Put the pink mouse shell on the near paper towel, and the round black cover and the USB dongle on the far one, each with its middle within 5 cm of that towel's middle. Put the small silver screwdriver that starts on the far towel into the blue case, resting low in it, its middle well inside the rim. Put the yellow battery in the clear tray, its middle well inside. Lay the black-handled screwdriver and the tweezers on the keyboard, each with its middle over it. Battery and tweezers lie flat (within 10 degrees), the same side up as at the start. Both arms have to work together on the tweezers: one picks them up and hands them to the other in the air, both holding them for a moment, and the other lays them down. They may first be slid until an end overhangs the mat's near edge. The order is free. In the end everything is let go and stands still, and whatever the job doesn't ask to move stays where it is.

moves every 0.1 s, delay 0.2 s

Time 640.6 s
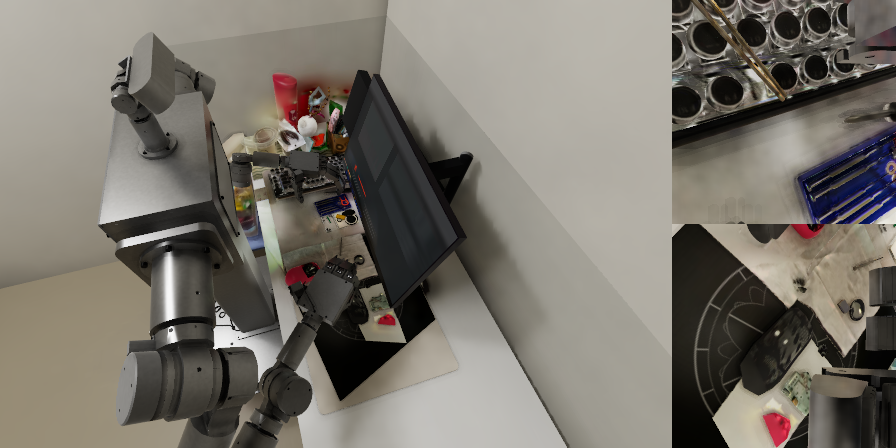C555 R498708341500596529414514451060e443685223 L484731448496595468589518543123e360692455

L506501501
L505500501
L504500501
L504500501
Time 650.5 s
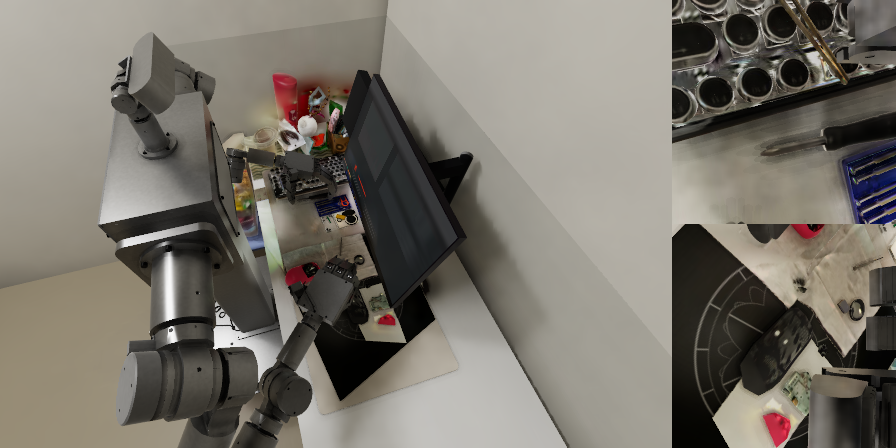C555 R498708341500596529414514451061e443685223 L476732446485591461585531542124e356690469

L495500499
L495500499
L496500500
L497500500
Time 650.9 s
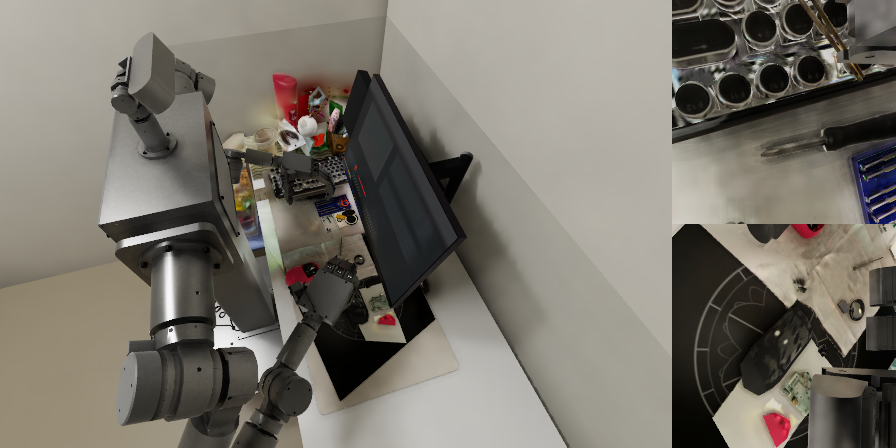C555 R498708341500596529414514451061e443685223 L474732445485591461585531542124e354689467

L497501499
L497501499
L497500500
L497500500
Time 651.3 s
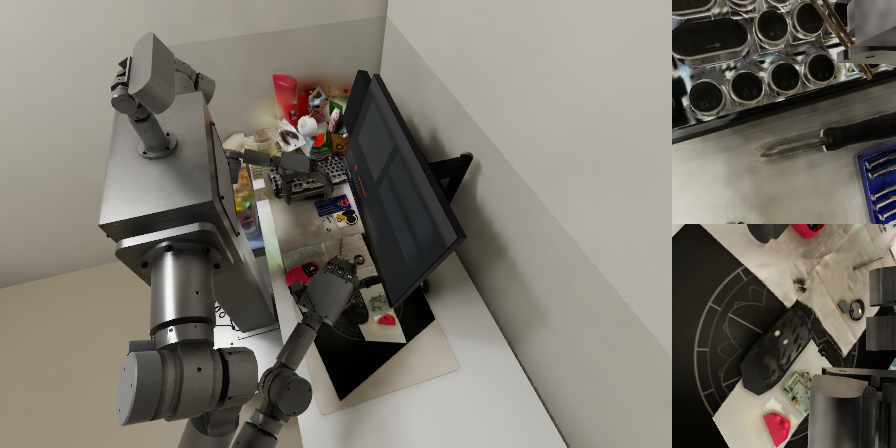C555 R498708341500596529414514451061e443685223 L473732445485591461585531542124e353688466

L498500500
L498500499
L498500499
L497500500
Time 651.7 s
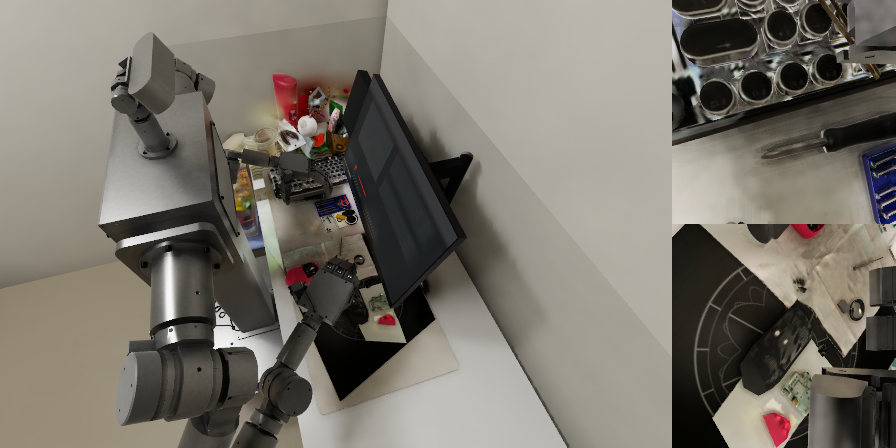C555 R498708341500596529414514451061e443685223 L472732445485591461585531542124e352687465

L497500500
L498501499
L498500500
L497500500
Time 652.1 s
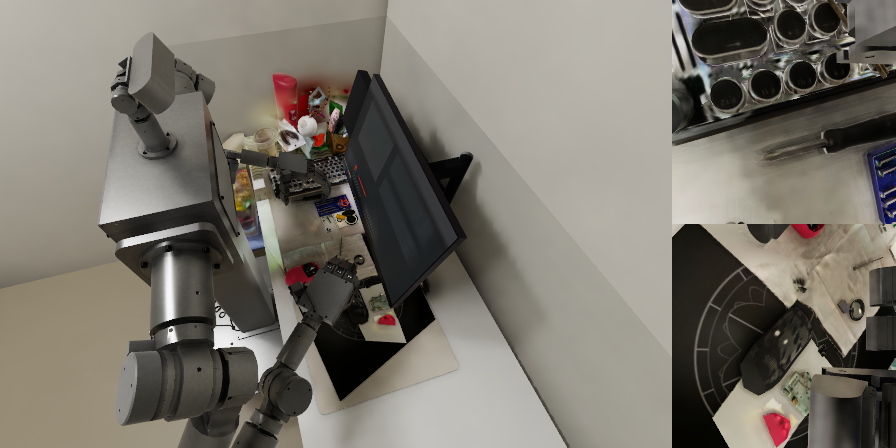C555 R498708341500596529414514451061e443685223 L471732445485591461585531542124e350686464

L498501500
hold
hold
hold
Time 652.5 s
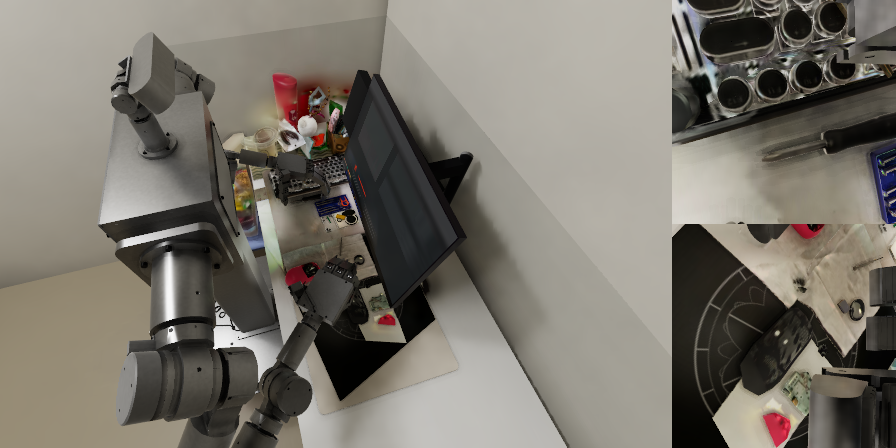C555 R498708341500596529414514451061e443685223 L470732445485591461585531542124e350686463

hold
L500500498501502500500
L499501496502505500500
L494502500503506499500
L489502504502506499500
L486502504502506500500e491492518
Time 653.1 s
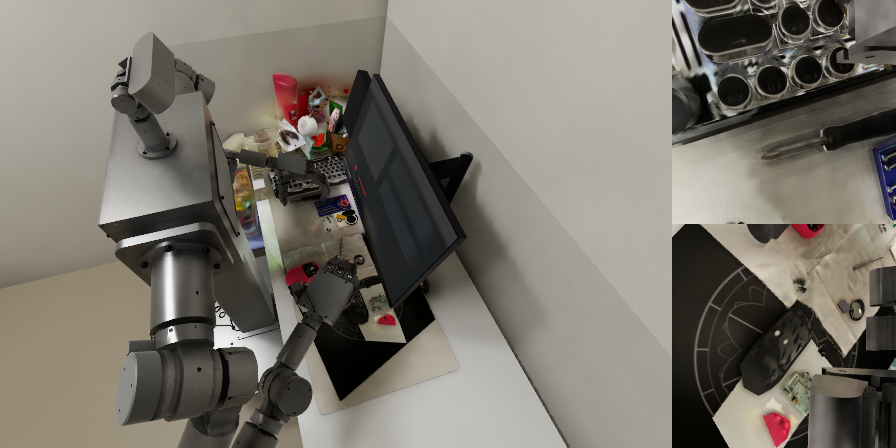C555 R498708341500596529414514451061e443685223 L469732444484592464587530538123e350686466

L492501502501503500500
L492501504502503500500
L490500503501504500500
L489501503501505500500
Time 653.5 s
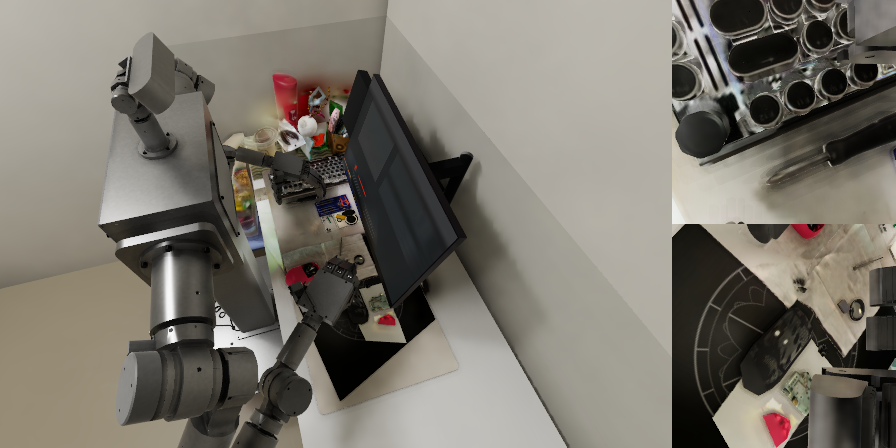C555 R498708341500596529414514451061e443685223 L465733446482593467590529533123e347683471

L490501502501504500500
L491501501
L492501500501502500500
L492501500e496495505
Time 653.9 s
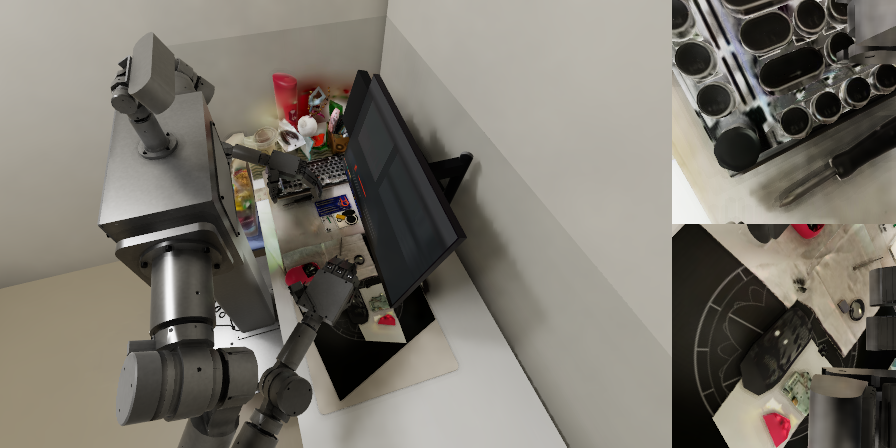C555 R498708341500596529414514451061e443685223 L461733447481593469591529529123e344681473

L493500500500502500500e496495504
L493500497497501501500
L494501502
L496500500
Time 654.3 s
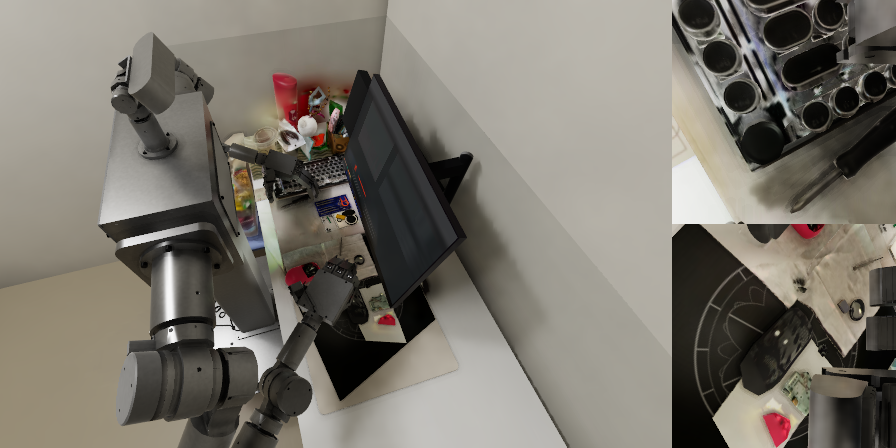C555 R498708341500596529414514451061e443685223 L458733446480593469592529527123e342679474

L497500500
L496500499500501500500
L496500499
L497500500
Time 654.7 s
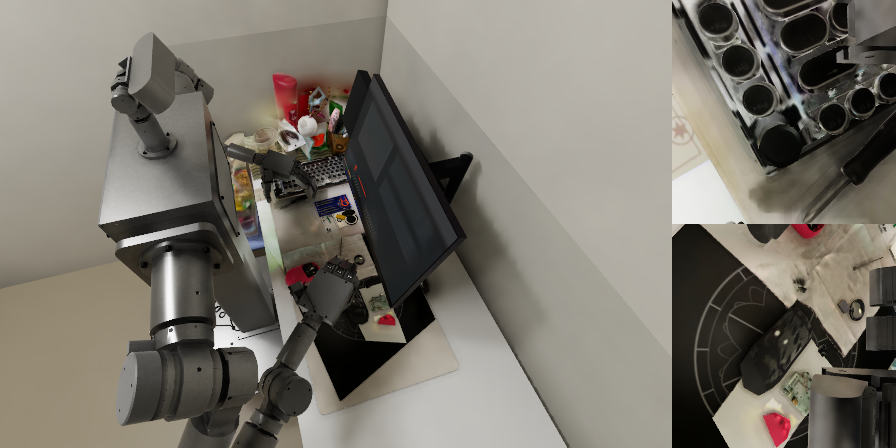C555 R498708341500596529414514451061e443685223 L456734447480593471592528526123e340677473

L497500500
L497500499
L497500499
L497500500
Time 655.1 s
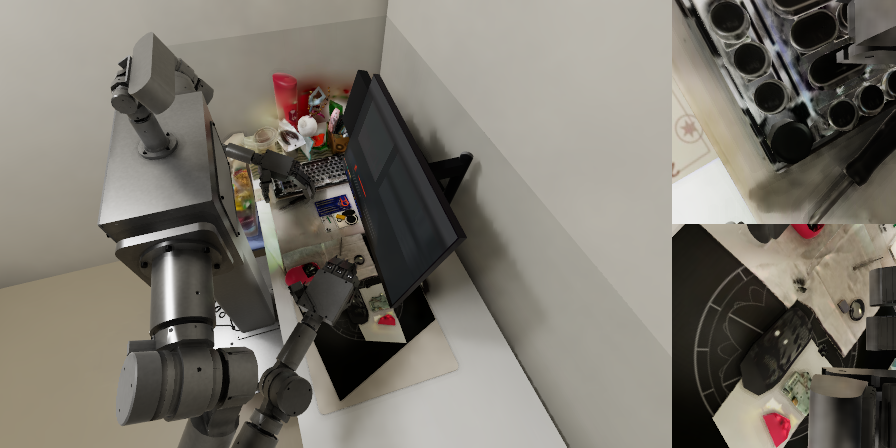C555 R498708341500596529414514451061e443685223 L455734447479593471593528525123e339676472

L498500500500501500500
L498500499
L498500499
L497501500
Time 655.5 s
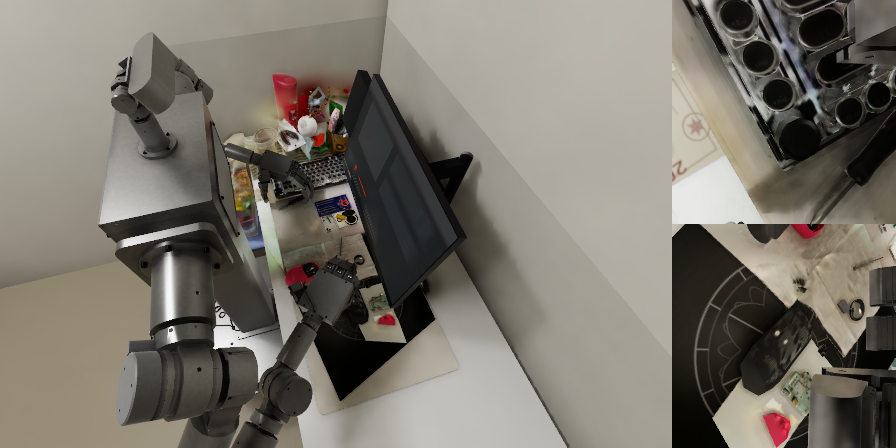C555 R498708341500596529414514451061e443685223 L454734446479593471593528525124e338675471

L497500500
L498500500
L498500500
L498500500
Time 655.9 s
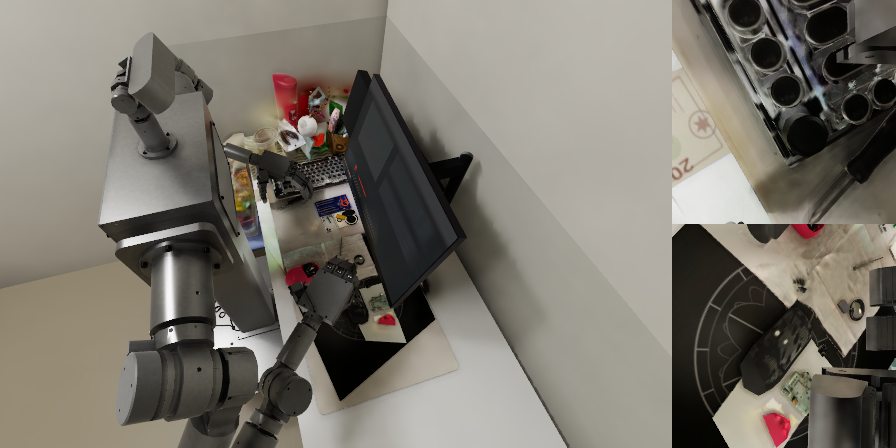C555 R498708341500596529414514451061e443685223 L452734446479593471593528524124e338675471

hold
hold
hold
hold
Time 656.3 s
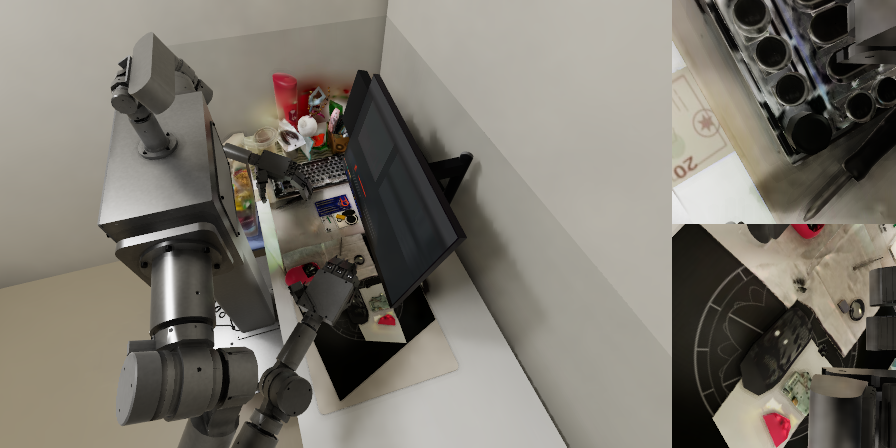C555 R498708341500596529414514451061e443685223 L452734446479593471593528524124e337674471

L501494499500501500500
L502489498500502499500
L503487499
L503487499501501499500
L502489499
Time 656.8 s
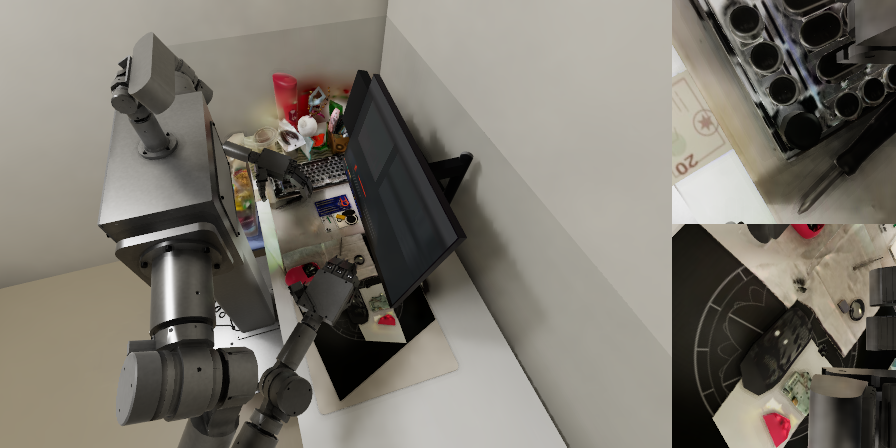C555 R498708341500596529414514451061e443685223 L452731446479594472593528523123e337674473

L503493497504505495491
L505497495508510490491
L505500494508512488496
L505501494508512489494
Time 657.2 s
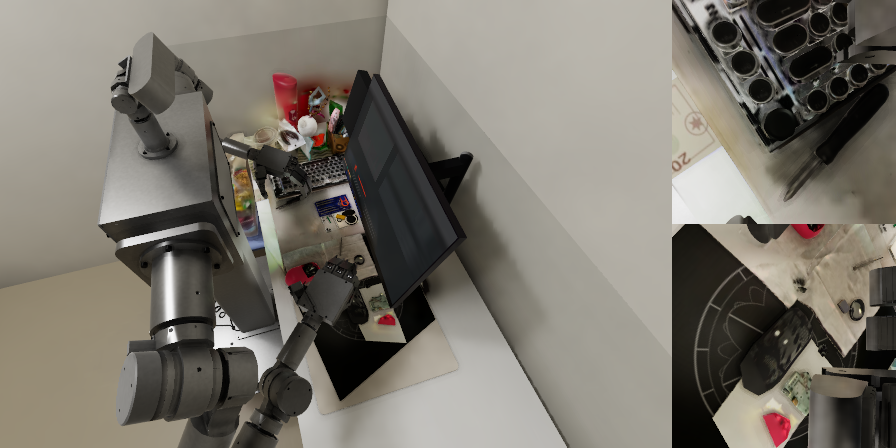C555 R498708341500596529414514451061e443685223 L454726445482595475595523520112e338674476

L505502494508511489496
L505502494508511488495e506509488
L505502494507511488490
L505503494508512489494
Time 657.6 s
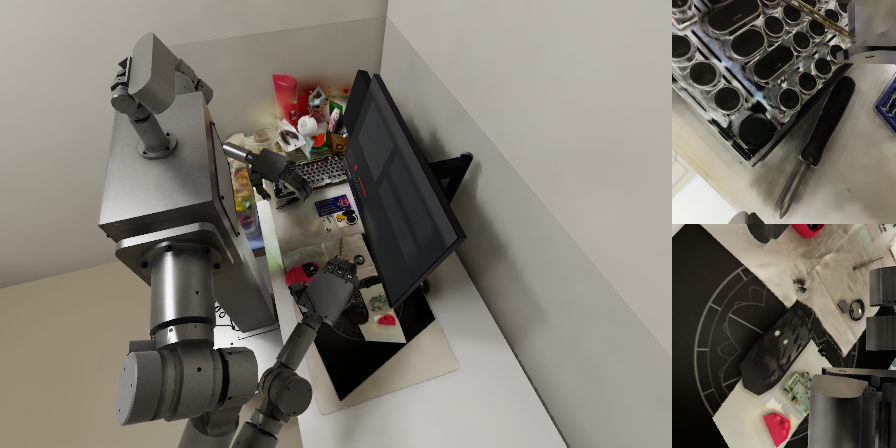C555 R498708341500596529414514451061e443685223 L456727442498600492600502502101e339677470

L505507495507510491495
L504511496505508492500
L503509496503505494500
L503508495501502498500
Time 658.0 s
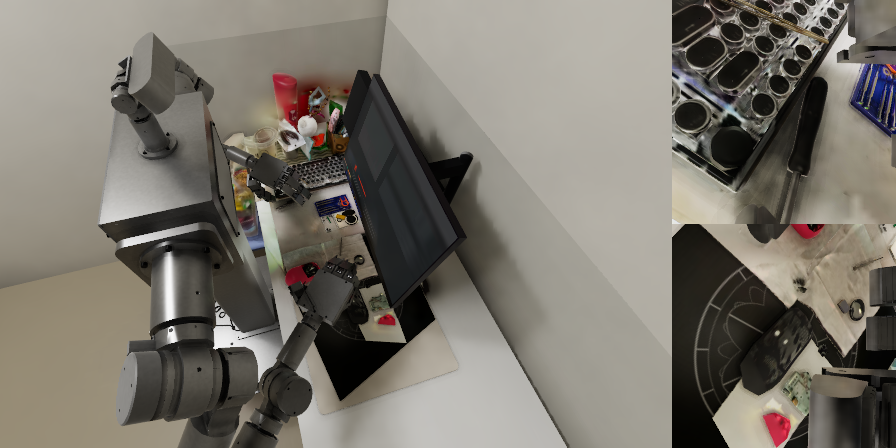C555 R498708341500596529414514451061e443685223 L458730441513599502598487486087e342680469

L504511495
L504510495
L506504492
L507501490
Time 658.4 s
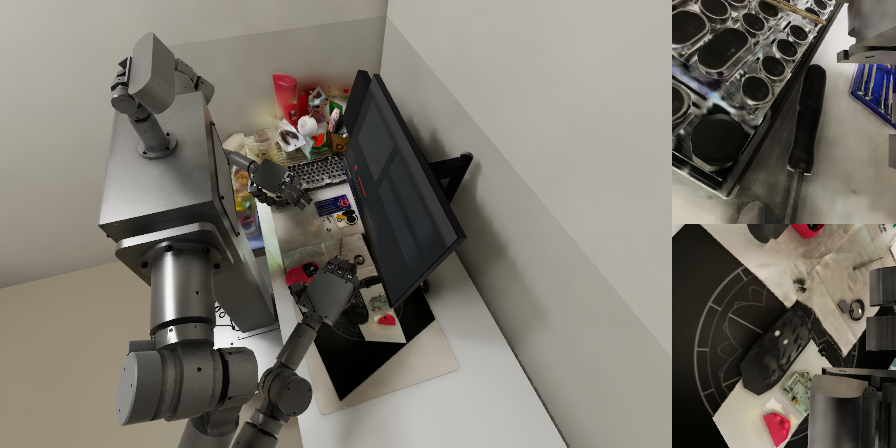C555 R498708341500596529414514451061e443685223 L459734439517599503597484483085e345683467

L508500490
L507500490
L506500492
L506500493
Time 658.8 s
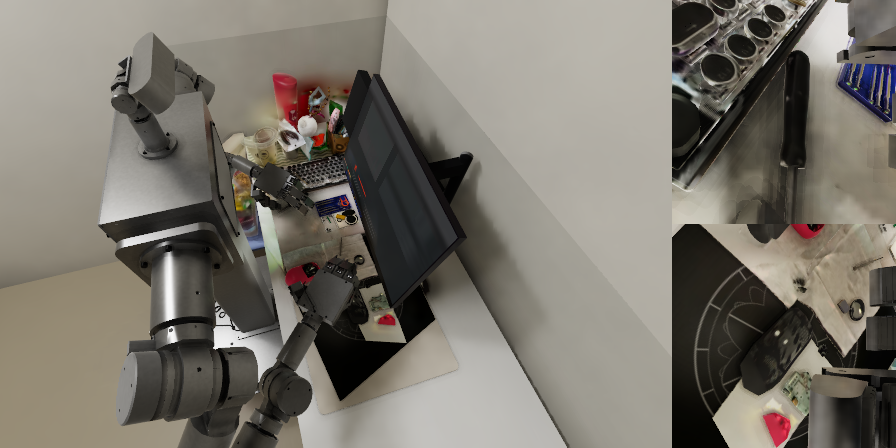C555 R498708341500596529414514451061e443685223 L462735435517599503597484483084e348685465

L506500494
L506500494
L505500494
L504500495
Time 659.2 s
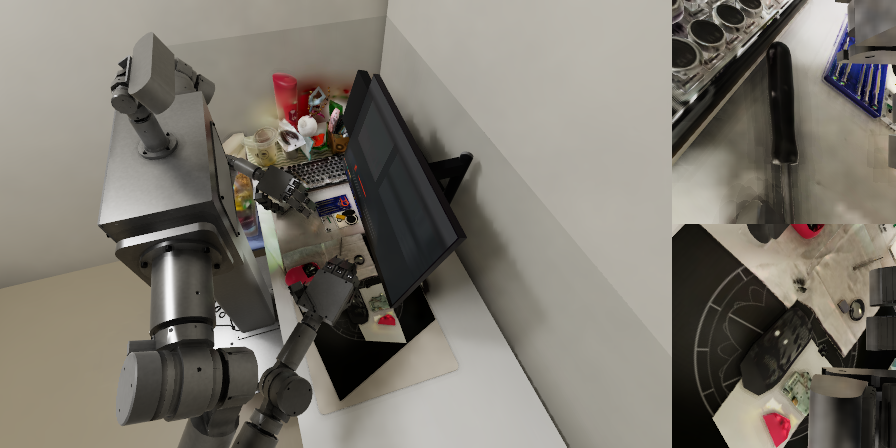C555 R498708341500596529414514451061e443685223 L464735432517599503597484483085e349686464

L503500497
L503500497
L504500497e503502493
L504500497e503502493
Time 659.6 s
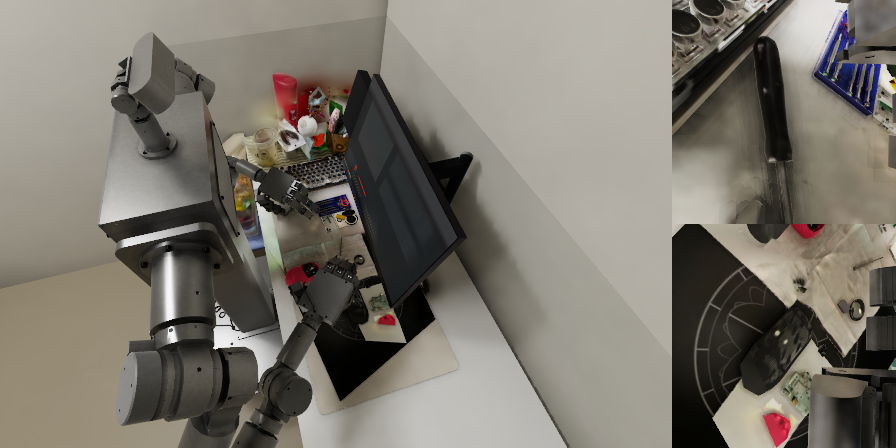C555 R498708341500596529414514451061e443685223 L466735430517599503597484483085e351687463

L503500497
L503500498
L502500498
L502500498
